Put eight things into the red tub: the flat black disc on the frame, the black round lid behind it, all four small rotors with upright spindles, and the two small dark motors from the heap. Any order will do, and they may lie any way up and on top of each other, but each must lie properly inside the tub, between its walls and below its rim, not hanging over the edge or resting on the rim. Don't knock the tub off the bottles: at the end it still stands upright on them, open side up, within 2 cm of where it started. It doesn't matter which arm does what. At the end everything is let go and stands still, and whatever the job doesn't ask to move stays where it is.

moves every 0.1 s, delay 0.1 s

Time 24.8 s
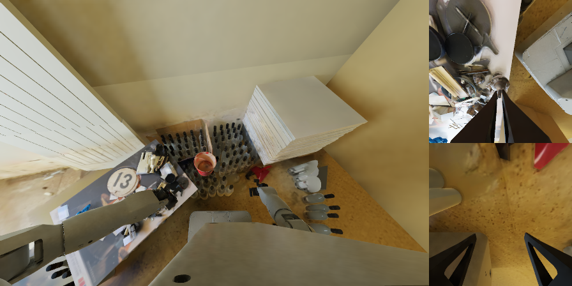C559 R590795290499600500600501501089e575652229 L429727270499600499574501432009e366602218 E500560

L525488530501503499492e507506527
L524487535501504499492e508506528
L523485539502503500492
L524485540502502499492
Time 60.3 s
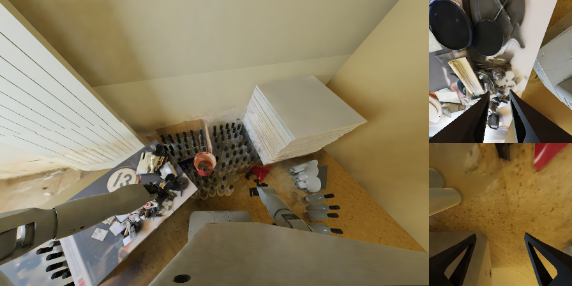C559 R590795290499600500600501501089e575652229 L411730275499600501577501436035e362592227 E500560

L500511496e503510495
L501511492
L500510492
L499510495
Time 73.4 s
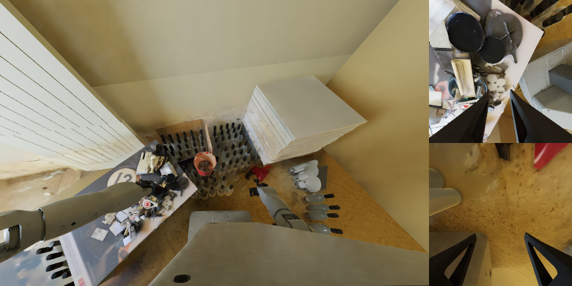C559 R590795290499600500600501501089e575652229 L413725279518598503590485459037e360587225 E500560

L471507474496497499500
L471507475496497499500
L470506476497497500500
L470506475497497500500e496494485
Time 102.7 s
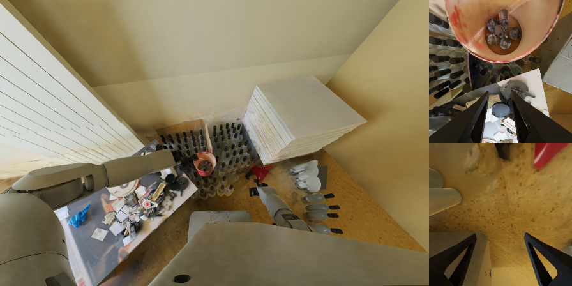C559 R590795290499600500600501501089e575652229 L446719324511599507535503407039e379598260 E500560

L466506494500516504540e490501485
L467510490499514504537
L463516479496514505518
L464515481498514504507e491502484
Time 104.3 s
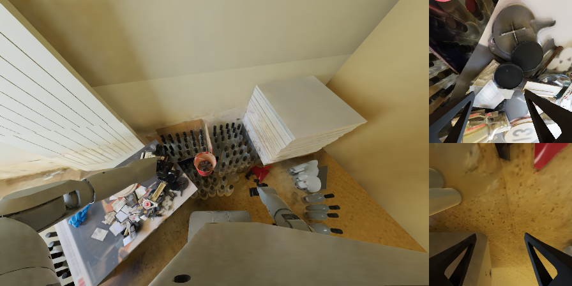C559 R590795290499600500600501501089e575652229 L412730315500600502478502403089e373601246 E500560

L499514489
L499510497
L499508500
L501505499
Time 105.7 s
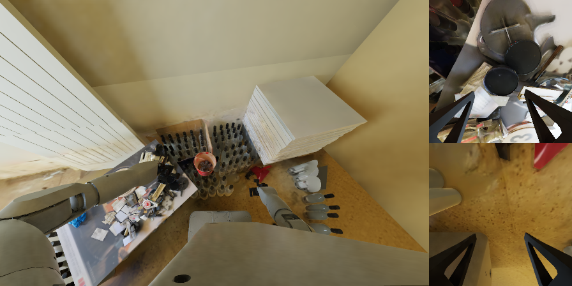C559 R590795290499600500600501501089e575652229 L411736311499600500477500403089e375605244 E500560

L501526492
L503522493
L502513500
L501508502
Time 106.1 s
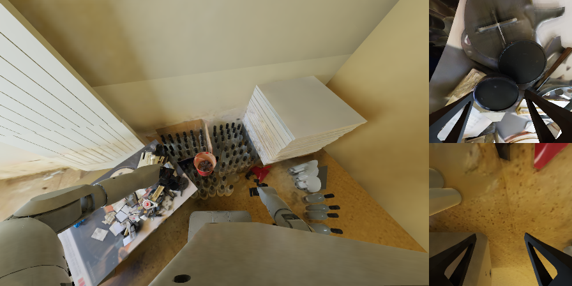C559 R590795290499600500600501501089e575652229 L411745308499600499477498403089e378609245 E500560

L500503502501500499460
L500501502501500500460
L499501501501500500460
L500501501501500500460
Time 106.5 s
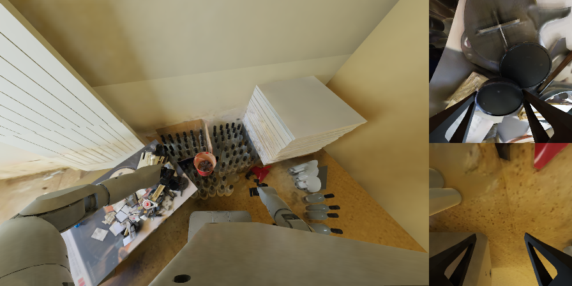C559 R590795290499600500600501501089e575652229 L412746308499600499477499403077e379610245 E500560

L500501501501500500460
L502497500
L504494499
L513494497
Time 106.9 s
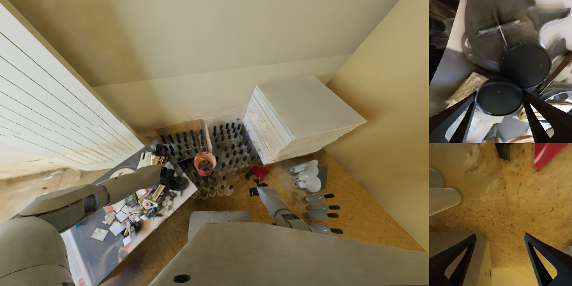C559 R590795290499600500600501501089e575652229 L412746308500600500477500403077e379609245 E500560

L519496496
L519478496
L515460497
L506468501
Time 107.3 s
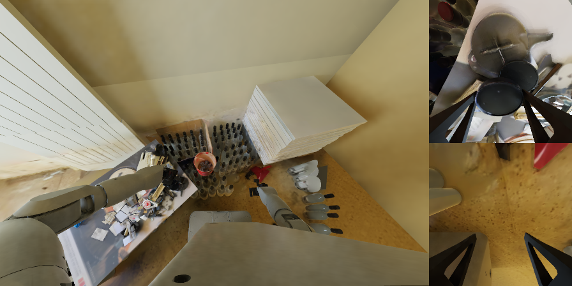C559 R590795290499600500600501501089e575652229 L420740305501600499476499403077e377608244 E500560

L492487507e494495495
L492499503e499502496
L499503495
L502503494
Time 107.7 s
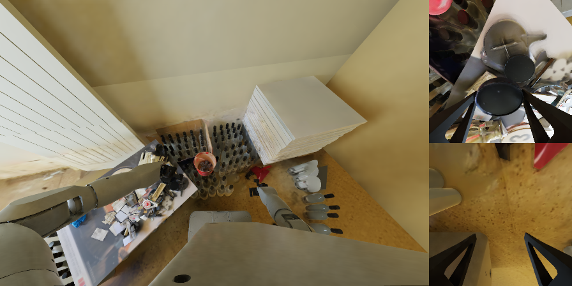C559 R590795290499600500600501501089e575652229 L418733309500600502477502403077e374604242 E500560

L501501497
hold
hold
hold
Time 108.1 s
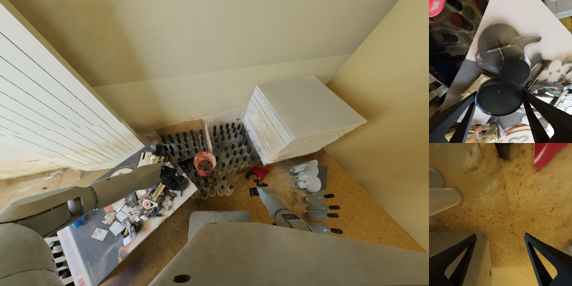C559 R590795290499600500600501501089e575652229 L419734306500600500476500403077e374604242 E500560

hold
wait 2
L511494506500496499490
L522487511500491498490
L530483515500490497490
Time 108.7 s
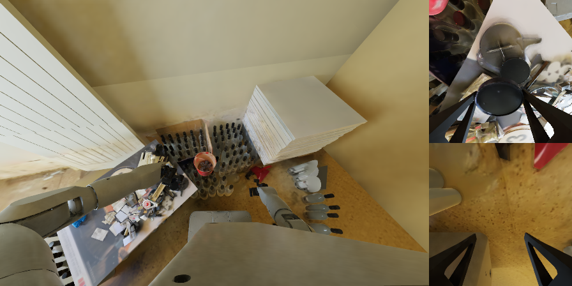C559 R590795290499600500600501501089e575652229 L420733307500600500481500402077e374605242 E500560

L532482515501491496490
L530483514501491497490
L528484513500490497490
L527484513500490497490
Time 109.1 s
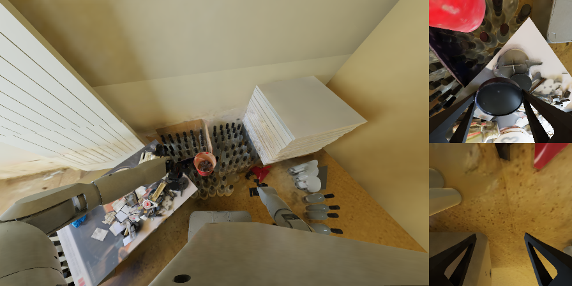C559 R590795290499600500600501501089e575652229 L432725313504600501496501400077e376606245 E500560

L529483514501490497490
L531484514501490497490
L531486513500489497490
L531489514500489497490
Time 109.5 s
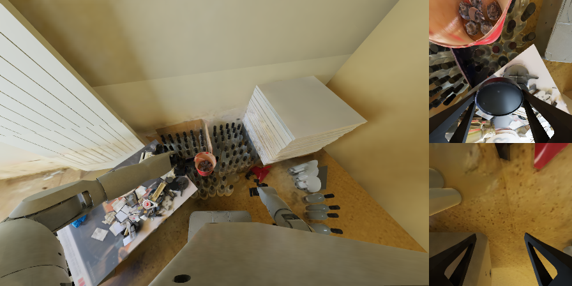C559 R590795290499600500600501501089e575652229 L442718319507600502512501401077e379608247 E500560

L532491513501490497490
L533494513501491498490
L534496513500491498490
L535498514500491497490e523522505
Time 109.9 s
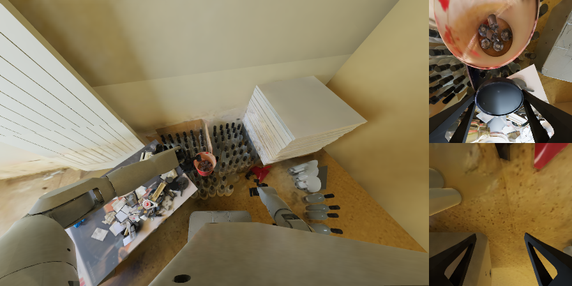C559 R590795290499600500600501501089e575652229 L454713325509599504527501404077e384613250 E500560

L534500516501491497490e525522505
L533504513500491497490
L534505510499491497490
L535507511500489497490
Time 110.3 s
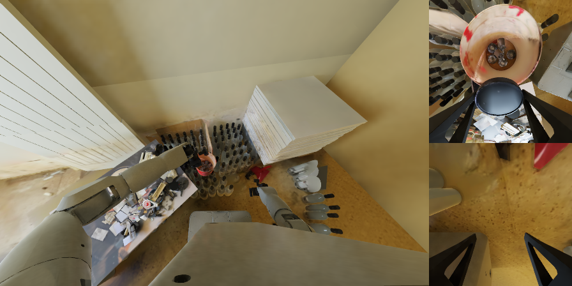C559 R590795290499600500600501501089e575652229 L467712332513599506540501408077e393619253 E500560

L534508514501487497490
L527514517500490498490e518491534
L520518527502491500490e525502525
L513523523503496500490
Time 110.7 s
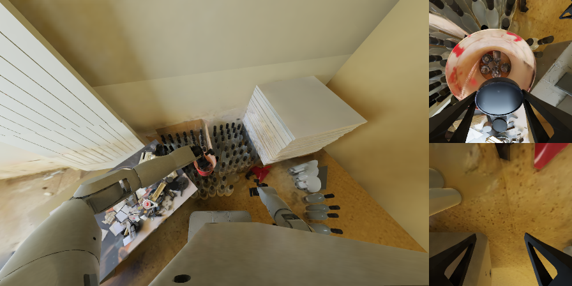C559 R590795290499600500600501501089e575652229 L477719335514599506553498415077e400620261 E500560

L512530506
L505535496
L500534495
L499525498e511503505
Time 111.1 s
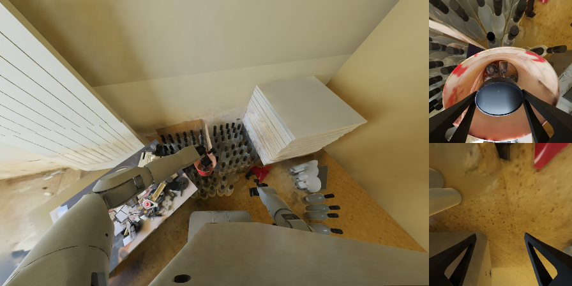C559 R590795290499600500600501501089e575652229 L481729339515598509554499416077e408624264 E500560

L500514500e505499507
L500507506
L501507508
L501509505
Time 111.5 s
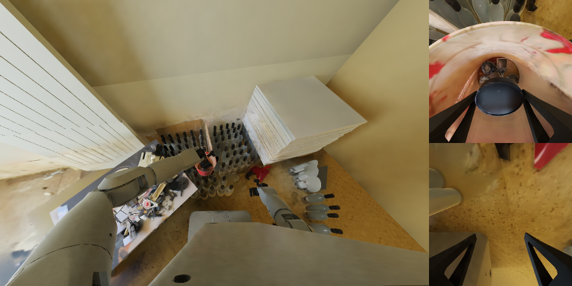C559 R590795290499600500600501501089e575652229 L481735338515599508554498416077e410624265 E500560

L500510501
L500509500
L501510499e505499506
L501510499e505498506
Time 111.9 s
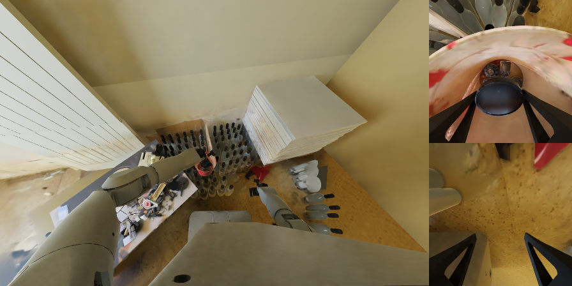C559 R590795290499600500600501501089e575652229 L481738339515598509555499416077e413625266 E500560

L500507502
L500501507501500500514
L500500505501500500508
L500500503501500501507
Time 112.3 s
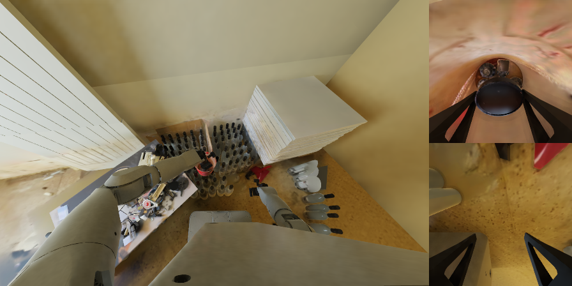C559 R590795290499600500600501501089e575652229 L480741338515599508555498416081e414625267 E500560

hold
hold
hold
hold
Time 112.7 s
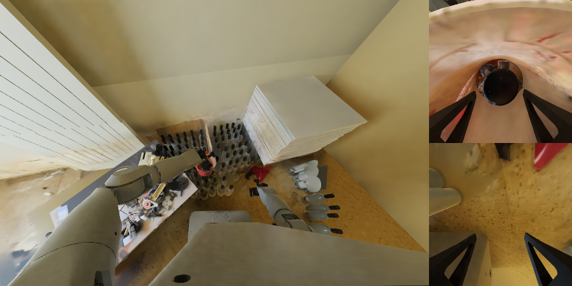C559 R590795290499600500600501501089e575652229 L481741338515599508554499416084e413624267 E500560

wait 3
L500479500
L500456500
L497446499
L488449502
L477466492499495501500
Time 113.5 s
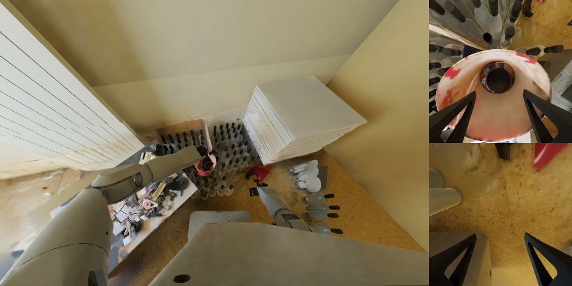C559 R590795290499600500600501501089e575652229 L483724338516598509554499416084e406620267 E500560

L473479484496490502500e471484492
L470495475494487502500e473480497
L469500475494487503500
L467498483496487503500
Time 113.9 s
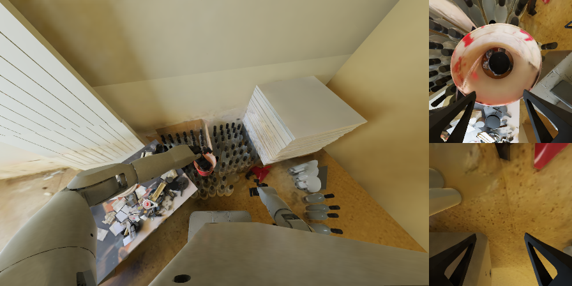C559 R590795290499600500600501501089e575652229 L473717331512599505566496425084e395613264 E500560

L468497485497488502500
L468501480496489502500
L468505476496489502500
L469508476496489502500
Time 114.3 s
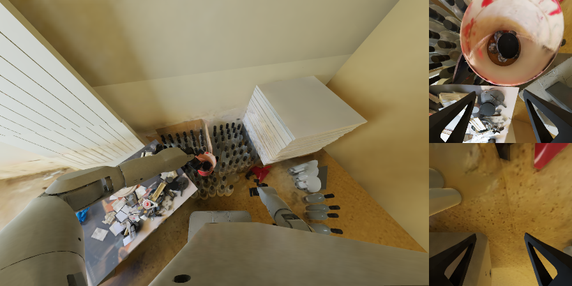C559 R590795290499600500600501501089e575652229 L461716326508600504578496437084e387609260 E500560

L470511473495488502500e483489489
L470512474494486502500e485487493
L470507482495485502500
L469506488497485503506
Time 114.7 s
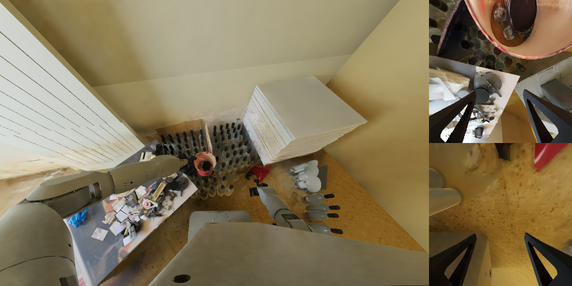C559 R590795290499600500600501501089e575652229 L450720314504600496588494453084e382606255 E500560

L470512480495485502506
L471516473494487502500e490493491
L470518473494487503500e490492493
L469512481496487503500
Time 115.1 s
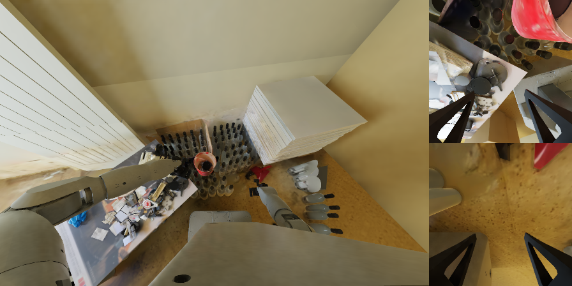C559 R590795290499600500600501501089e575652229 L439724306502599490596495471089e378605250 E500560

L471509489498487502500
L471511483496487502500
L471514478495487503500
L481511482496492502500
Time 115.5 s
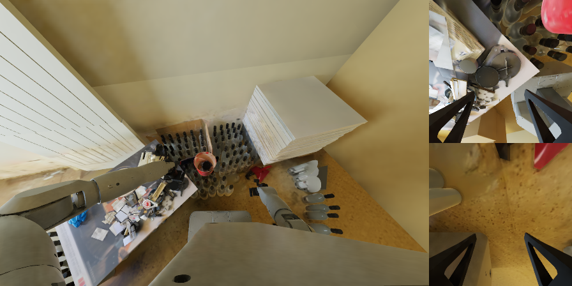C559 R590795290499600500600501501089e575652229 L429727302501599487599497490089e375603247 E500560

L486511487497493501500
L488511490498492501500
L490509493499494501500
L494511494
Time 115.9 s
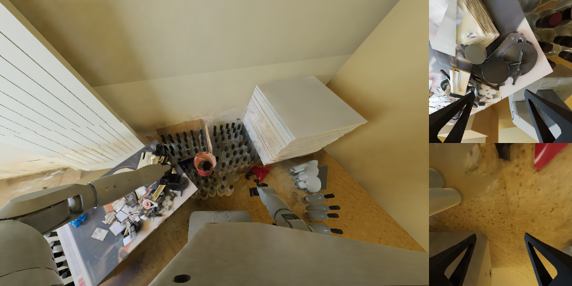C559 R590795290499600500600501501089e575652229 L422731296500599483600500500089e374603244 E500560

L497512496
L498512497
L501510497
L501510496
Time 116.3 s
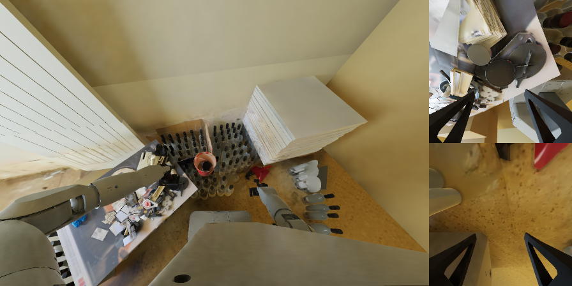C559 R590795290499600500600501501089e575652229 L420735296500599483600500502089e375605244 E500560

L499510496
L499509497
L499508497
L501505498
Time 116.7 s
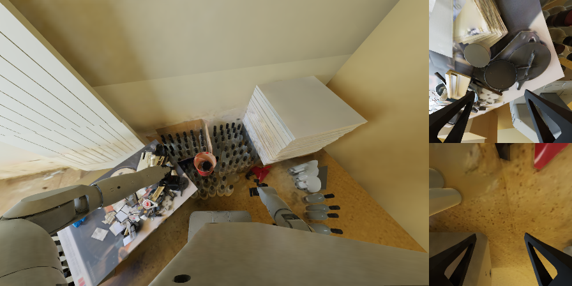C559 R590795290499600500600501501089e575652229 L420738296500599483600500502089e376606244 E500560

L501503498
L501502497
L500502498
L500502498
L500502498
L500502498
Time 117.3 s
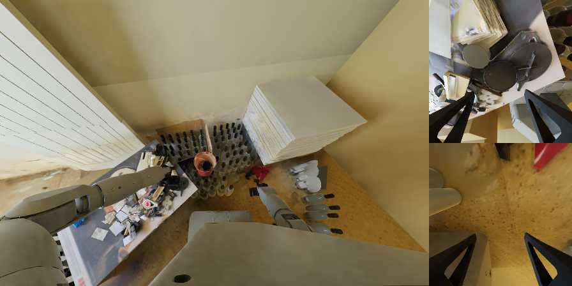C559 R590795290499600500600501501089e575652229 L420738295500599483600500502089e376606244 E500560

L500502499
hold
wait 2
L501512502497500501500
L502523504494500503500
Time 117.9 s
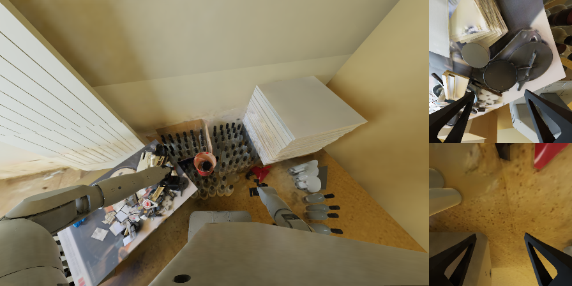C559 R590795290499600500600501501089e575652229 L419739295500598482600500502089e377607244 E500560

L505523504495500503500
L509518503
L505511501
L498508499
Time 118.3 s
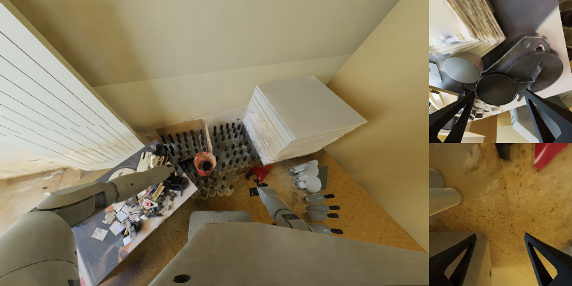C559 R590795290499600500600501501089e575652229 L422747297498598478600503502089e383613248 E500560

L495504498500500500460
L498502499500500500460
L499501500500500500460
L500500500500500500460
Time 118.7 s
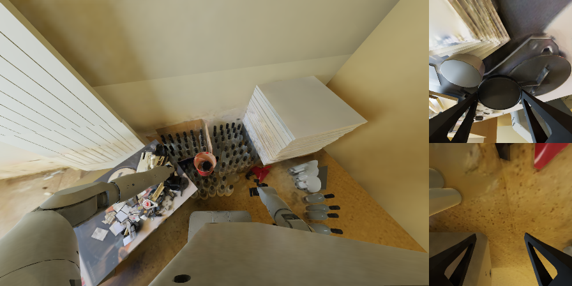C559 R590795290499600500600501501089e575652229 L421748297498598478600503502074e384614248 E500560

L499500499500500500460
L499500499500500500460
L500478500
L500455500
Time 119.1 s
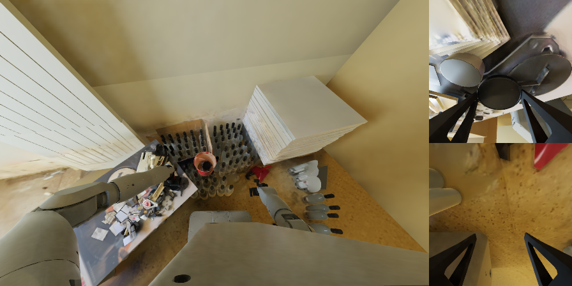C559 R590795290499600500600501501089e575652229 L421748296497597478600503502074e383613248 E500560

L498465502
L493485508
L494500504
L502502498
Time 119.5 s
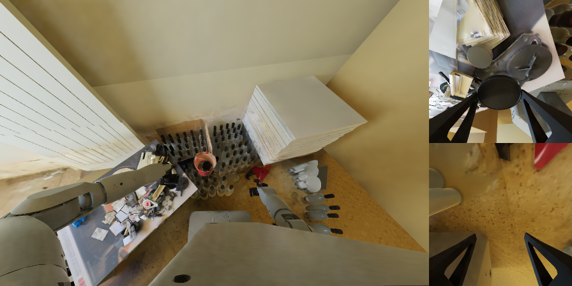C559 R590795290499600500600501501089e575652229 L419737297497598478600503502074e377607246 E500560

L503501498
L502500500
hold
hold
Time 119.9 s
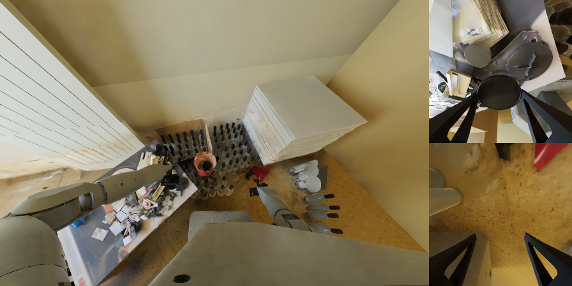C559 R590795290499600500600501501089e575652229 L420737296498598478600503502074e378607246 E500560

hold
L510494507501505500490
L520486514502510499490
L528481521503512498490
L530480523503512497490
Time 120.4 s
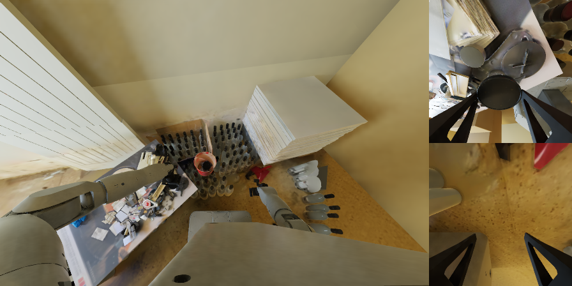C559 R590795290499600500600501501089e575652229 L424734298496598479600502494074e378607248 E500560

L527480523503512498490
L525481521503512499490
L526481520503513498490
L527481519503513498490e506493519
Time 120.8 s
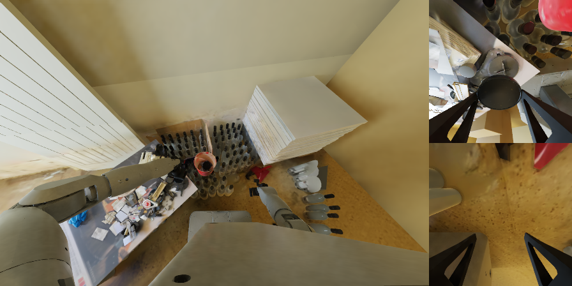C559 R590795290499600500600501501089e575652229 L434727307495599484597501477074e380606253 E500560

L527481519503513498490e506492521
L527479523504513498490
L528480525504514498490
L529483523504515498490
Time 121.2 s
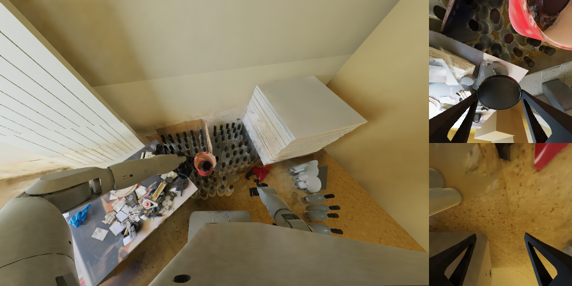C559 R590795290499600500600501501089e575652229 L444720313495599488591499459074e383603260 E500560

L529486524504514498490
L530486525503512498490
L531488527503511498490
L532489530504511498490
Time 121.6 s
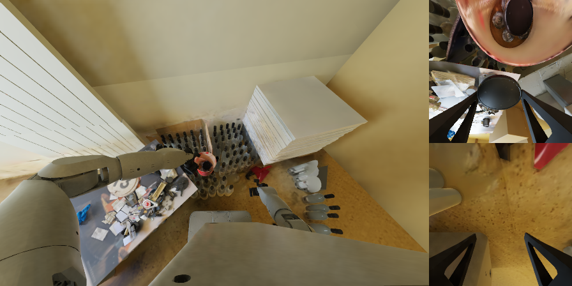C559 R590795290499600500600501501089e575652229 L456716319497600491582498443074e388599270 E500560

L531493528504511499490
L531496525503511499490
L531499524503513499490
L532500524504514498490
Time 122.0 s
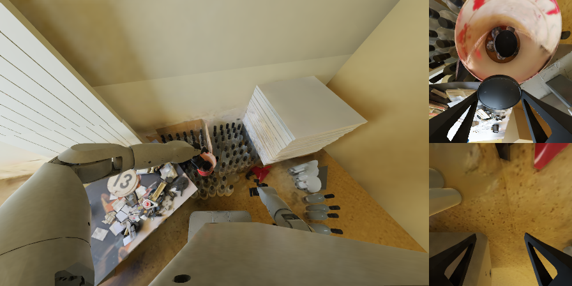C559 R590795290499600500600501501089e575652229 L468714329498600495572498430074e397597281 E500560

L529507524504512498490
L527514522503511498490e527517507
L518526513502506500490e524527498
L511536502
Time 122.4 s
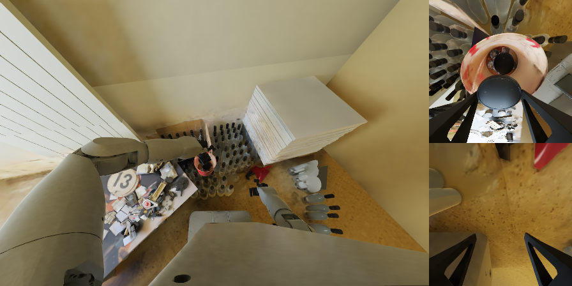C559 R590795290499600500600501501089e575652229 L478717339500600501559501419074e407599286 E500560

L504538494
L501532495e514528487
L501523500e510527484
L500515499
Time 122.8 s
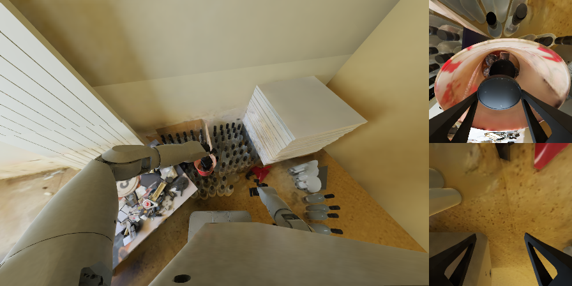C559 R590795290499600500600501501089e575652229 L481729339499600500558501419074e414608284 E500560

L496516495
L499514497
L500512500e506514491
L501509502e505515490
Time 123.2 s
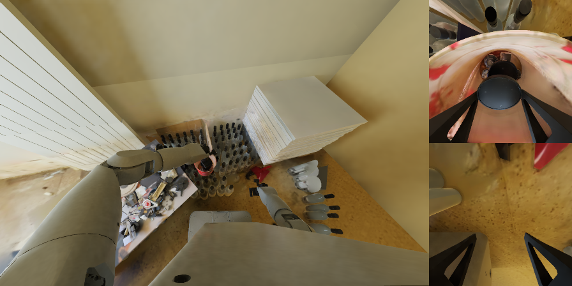C559 R590795290499600500600501501089e575652229 L479734338499600500559501419074e416613281 E500560

L501511497
L499512494
L499510498
L500508500
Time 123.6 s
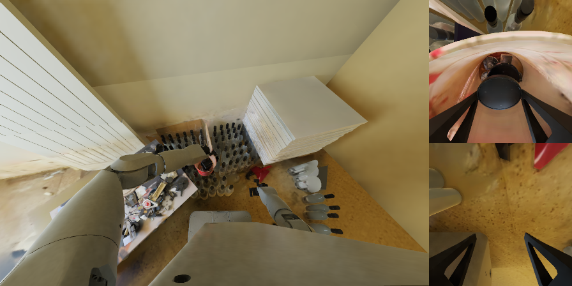C559 R590795290499600500600501501089e575652229 L480737338499600500559500419074e418617279 E500560

L501505501500501500514e503508495
L501502500500501500511e501507495
L500503498500500500510
L498503497
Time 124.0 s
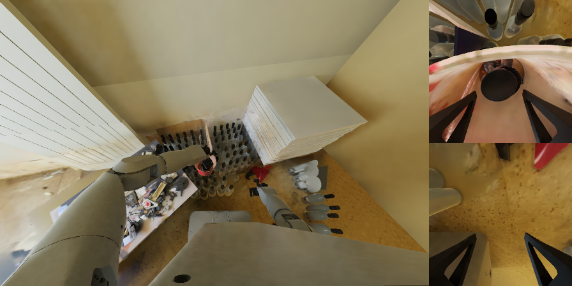C559 R590795290499600500600501501089e575652229 L480738339500600501558501419082e419619278 E500560

L498502499
L499501500
L499501500
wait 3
L500479500
L500458500
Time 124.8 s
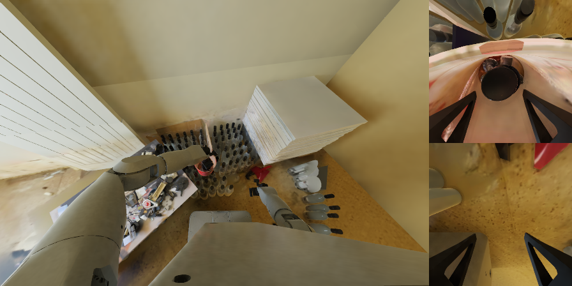C559 R590795290499600500600501501089e575652229 L480738338499600500558501418083e418617278 E500560

L500444502
L496438514
L496434515e477439531
L500429510e474440524
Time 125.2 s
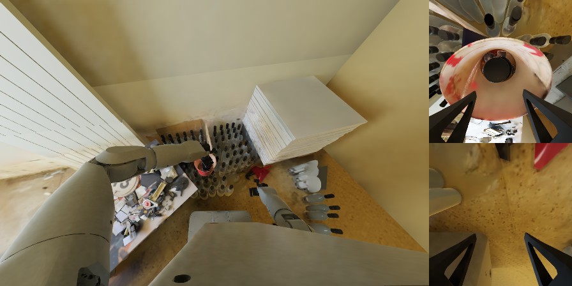C559 R590795290499600500600501501089e575652229 L480722337499600499558500419083e410606284 E500560

L500447506e480457515
L499466506e487474508
L497486507
L496501502
